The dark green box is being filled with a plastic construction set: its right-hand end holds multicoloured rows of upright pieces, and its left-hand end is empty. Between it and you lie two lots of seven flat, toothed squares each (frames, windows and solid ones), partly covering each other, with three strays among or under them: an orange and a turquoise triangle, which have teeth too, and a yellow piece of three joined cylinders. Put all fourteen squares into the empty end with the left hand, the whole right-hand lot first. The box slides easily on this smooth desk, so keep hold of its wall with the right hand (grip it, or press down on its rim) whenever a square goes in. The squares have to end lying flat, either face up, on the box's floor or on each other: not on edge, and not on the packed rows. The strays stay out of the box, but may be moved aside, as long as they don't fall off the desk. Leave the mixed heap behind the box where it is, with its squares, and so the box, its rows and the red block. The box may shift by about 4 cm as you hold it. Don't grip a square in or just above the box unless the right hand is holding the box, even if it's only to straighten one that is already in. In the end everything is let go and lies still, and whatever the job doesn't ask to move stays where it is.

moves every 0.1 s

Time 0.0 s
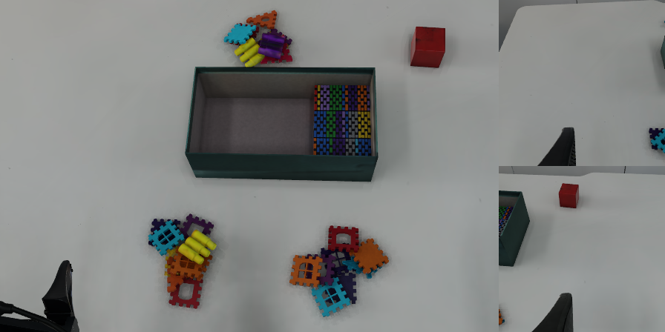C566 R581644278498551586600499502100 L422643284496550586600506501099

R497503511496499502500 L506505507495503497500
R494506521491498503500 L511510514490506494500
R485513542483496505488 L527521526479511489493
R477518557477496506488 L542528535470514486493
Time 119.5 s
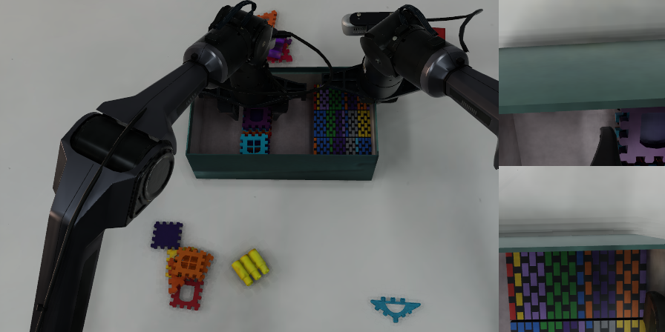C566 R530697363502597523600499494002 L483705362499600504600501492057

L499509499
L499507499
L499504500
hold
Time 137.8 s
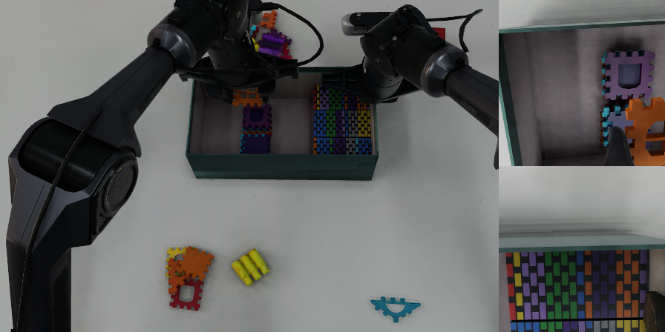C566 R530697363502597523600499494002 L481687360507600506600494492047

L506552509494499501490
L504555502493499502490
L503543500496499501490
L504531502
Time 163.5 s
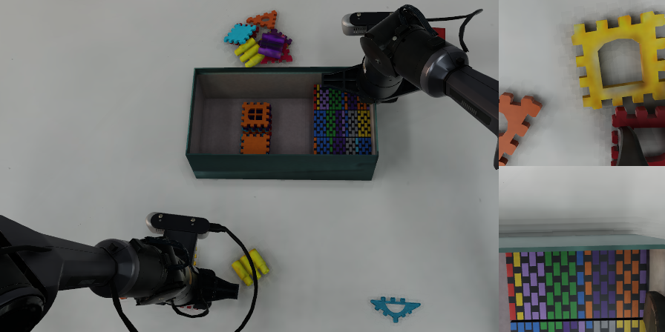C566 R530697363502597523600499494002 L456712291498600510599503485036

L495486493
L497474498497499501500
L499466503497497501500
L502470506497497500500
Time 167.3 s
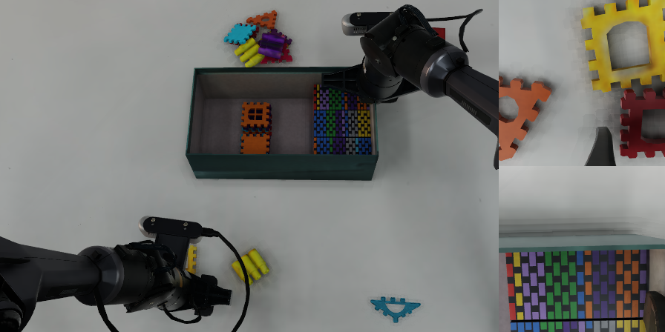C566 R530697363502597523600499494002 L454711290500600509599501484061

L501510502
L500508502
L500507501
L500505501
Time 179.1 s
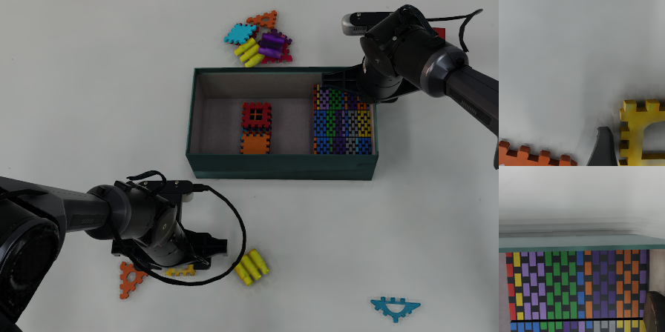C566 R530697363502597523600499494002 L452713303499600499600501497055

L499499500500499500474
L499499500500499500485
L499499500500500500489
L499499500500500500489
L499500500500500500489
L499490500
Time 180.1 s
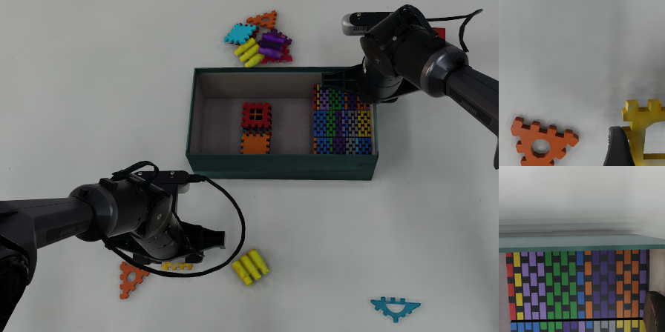C566 R530697363502597523600499494002 L452706303499600499600501498047

L509471510501501499490
L507483506
L505490504
L505494503
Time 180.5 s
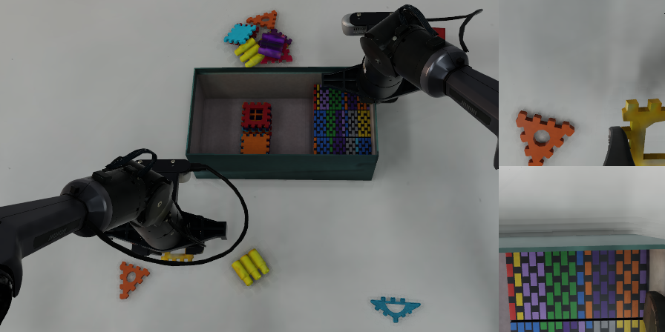C566 R530697363502597523600499494002 L453700305499600499600501497047

L505494503
L505494504
L505494504
L504496503
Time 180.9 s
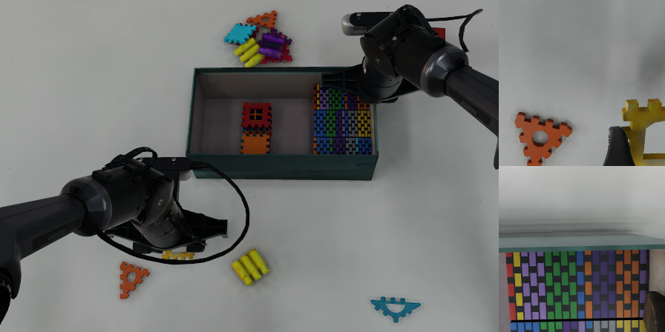C566 R530697363502597523600499494002 L454699306499600499600501497047

L503498502
L501499501
hold
hold
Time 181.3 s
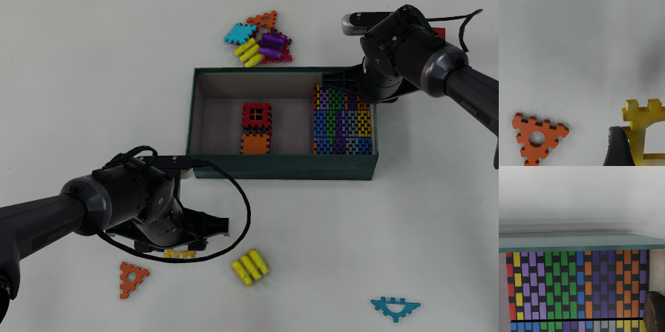C566 R530697363502597523600499494002 L454699306500600500600500497047

hold
L505493508
L510486517
L521474534500501500490
L528467545
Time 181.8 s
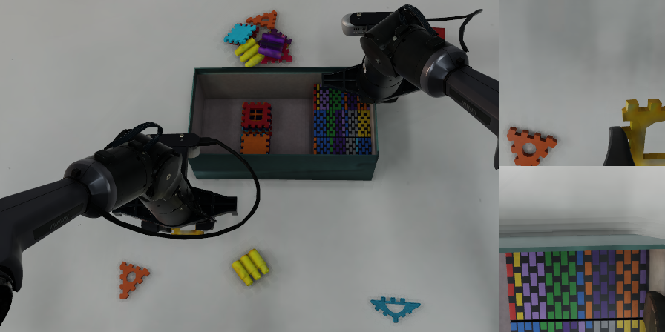C566 R530697363502597523600499494002 L459692314501600502600499497047

L534470555498502501490
L536477560497502502490
L536490560497502502490
L535499559497502502490
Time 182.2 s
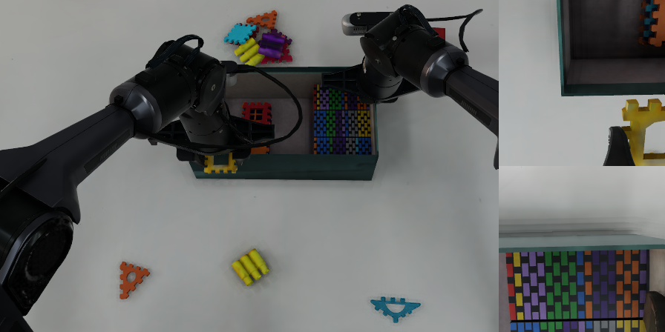C566 R530697363502597523600499494002 L473684335501600502600499496047

L529508549498502501490
L524513541500502501490
L515528523499501501490
L510542511497501502490
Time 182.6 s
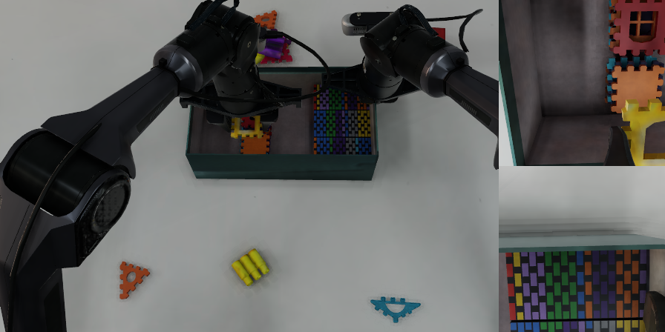C566 R530697363502597523600499494002 L480688347500600501600500494047

L504549502497501502490
L503549501
L502538501
L501530500
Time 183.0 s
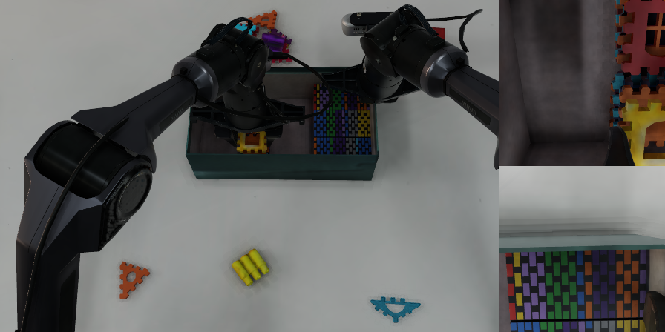C566 R530697363502597523600499494002 L481699348499600499600501494047

L500521499
L499515498
L499512498499500501514
L499510498499500501511
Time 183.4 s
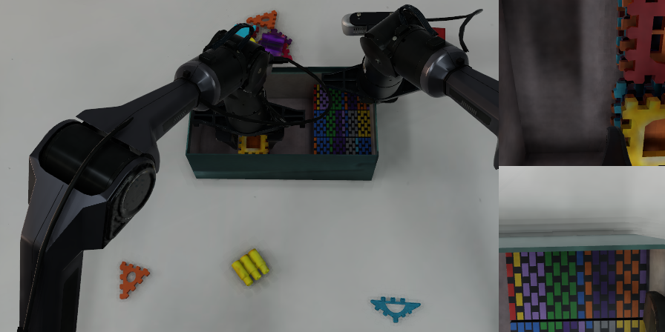C566 R530697363502597523600499494002 L481702348499600499600501494053

L499509498499500501507
L499508498
L499508498
L499507498
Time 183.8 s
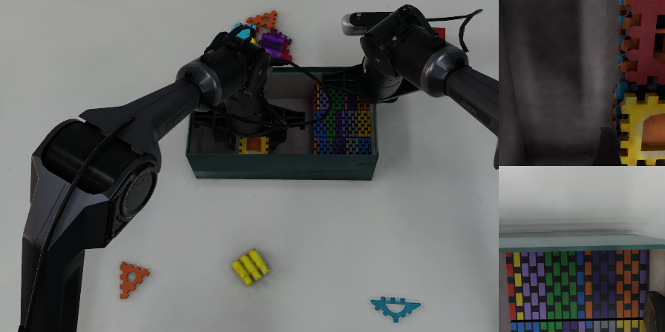C566 R530697363502597523600499494002 L481704348499600499600501494057

L499505499
L499503499
hold
hold
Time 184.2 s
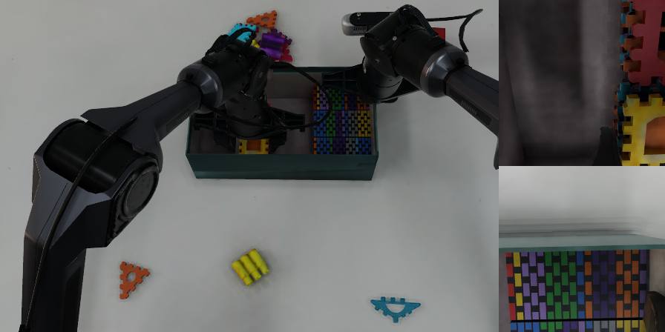C566 R530697363502597523600499494002 L481705347499600498600501494057

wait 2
R501500500500501500529 L500488500
R501500500500500500529 L500475500
R500499499500499499520 L498456498
R496496495499497499500 L497438498
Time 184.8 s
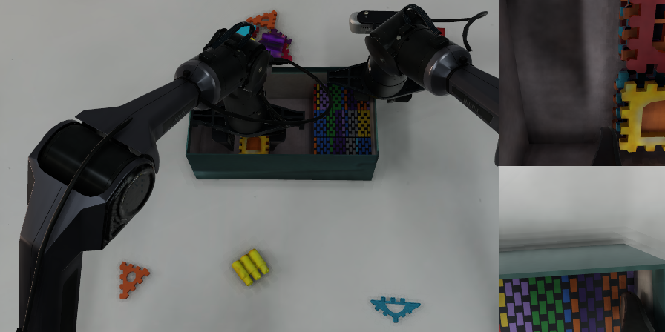C566 R532699364503597524599499489030 L481699347498600498600502494057

R494483491499496499505 L486442489
R495471488499497500505 L474454479
R501458482499498500510 L455472464
R507450477499499500507 L442485454
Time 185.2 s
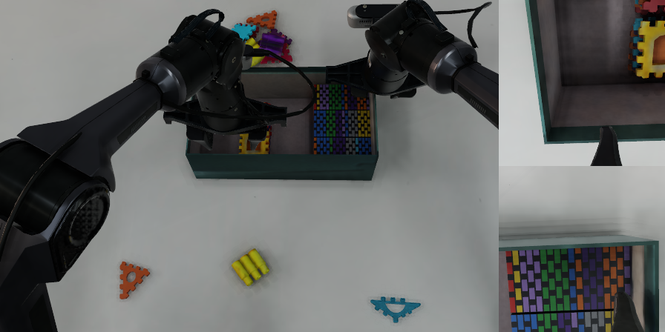C566 R532691362503597525600499492039 L472686338498600497600502493057

R522458465499499500508 L438490453
R534468455498499500505 L442490457
R537479456498499500506 L452491465
R534483464 L461492471
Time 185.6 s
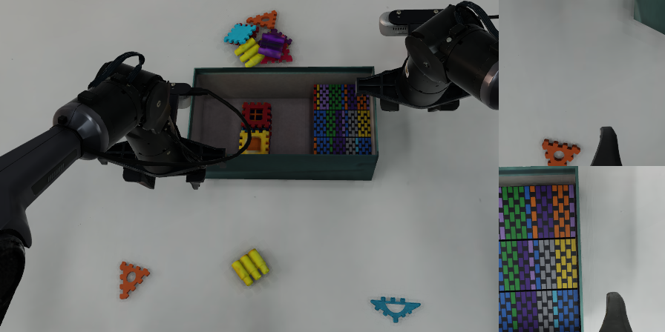C566 R542681348505597522600497492048 L453684323498600497600502493057

R524487476 L473493481
R515490483 L482494487
R506493491 L491495495
R501495496 L496495499
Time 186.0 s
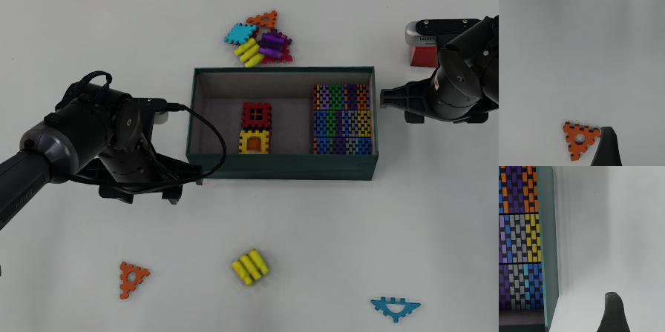C566 R547678343505597523600497493049 L447683319498600497600502493057

R498496498 L498496501
R498497499 L499496501
R498497499 L499496501
R498497499 L499496502
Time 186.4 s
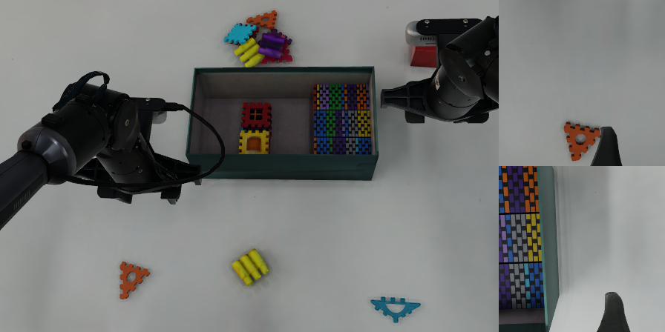C566 R547678343504597523600498493049 L447682319498600498600502493057

R498497499 L499497501
R499498499 L500498501
hold
hold
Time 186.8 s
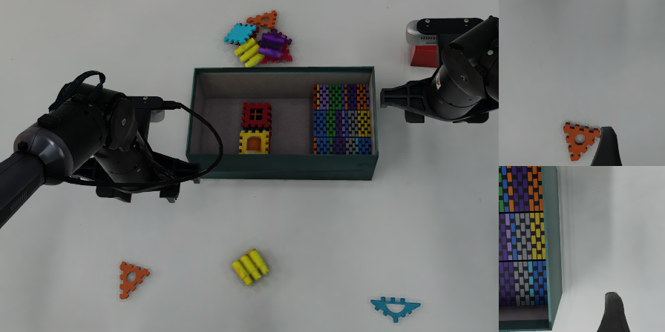C566 R547677343503597523600499493049 L447682319499600498600501493057

hold
hold
hold
hold
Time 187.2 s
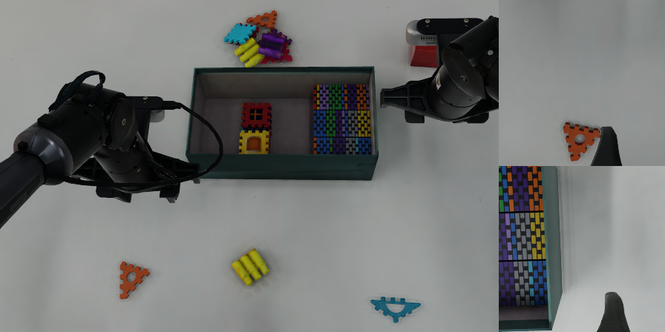C566 R547677343503597523600499493049 L447682319499600498600501493057

hold
hold
hold
hold
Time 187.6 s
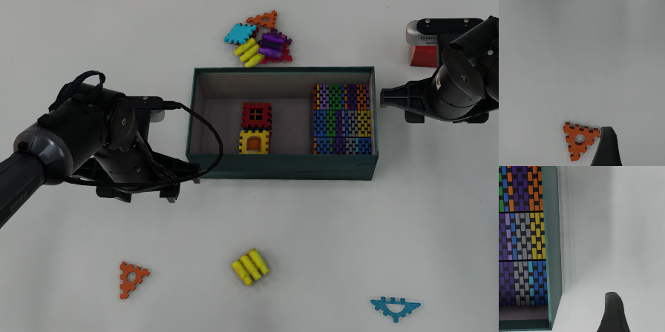C566 R547677343503597523600499493049 L447682319499600498600501493057

hold
hold
hold
hold
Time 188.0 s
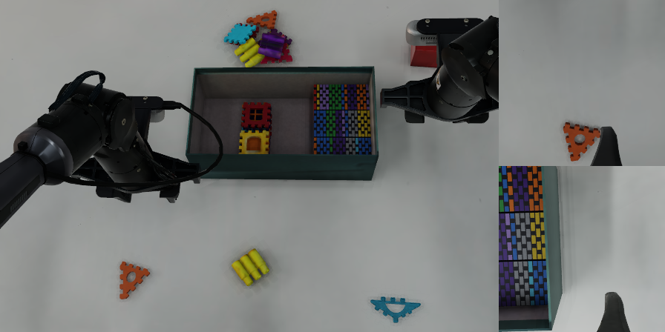C566 R547677343503597523600499493049 L447682319499600498600501493057

done
